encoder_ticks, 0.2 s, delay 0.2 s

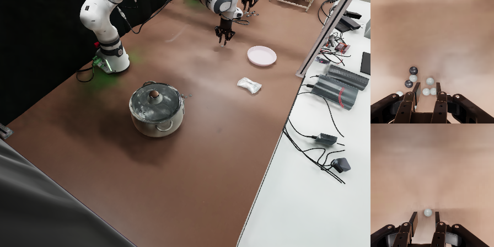R joints 27 49 25 -90 -26 133 -26, 462 2 34, 1 0 -100, 100 -4 1, 34. L joints 17 14 -22 -147 16 159 80, 443 473 37, 0 0 -100, -99 15 0, 31. Camera 857 -1143 855, -28 47 -84, 85 52 0
2361,2600,2333,1028,1754,3564,1748,34,2240,2208,1797,374,2228,3862,2953,31

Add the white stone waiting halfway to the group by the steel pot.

2361,2602,2334,1036,1756,3550,1746,34,2238,2206,1799,363,2236,3878,2943,31
